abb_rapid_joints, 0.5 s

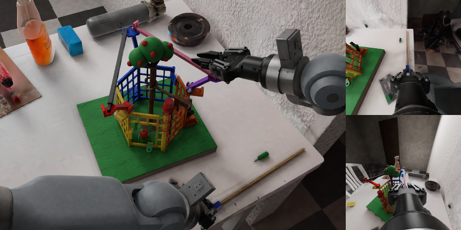R joints 44 31 -108 121 96 9 25, 554 -128 271, 80 44 -42, 47 -88 -2, 19. L joints -7 -58 94 -112 -74 21 -16, 296 -88 14, 12 -59 -80, -98 -20 0, 13. Camera 66 184 845, 51 -28 -81, -38 -92 8
T_ROB_R: MoveAbsJ [43.9,31.4,-107.8,121.1,95.6,8.6,25.2], vmax, fine, tool0;
T_ROB_R: g_MoveTo 18.7;
T_ROB_L: MoveAbsJ [-7.4,-58.1,94.3,-112.0,-73.5,20.7,-15.5], vmax, fine, tool0;
T_ROB_L: g_MoveTo 13.4;

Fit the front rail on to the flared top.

T_ROB_R: g_MoveTo 19.3;
T_ROB_L: MoveAbsJ [-8.4,-58.8,95.8,-112.0,-74.0,19.2,-15.7], vmax, fine, tool0;
T_ROB_L: g_MoveTo 0.0;
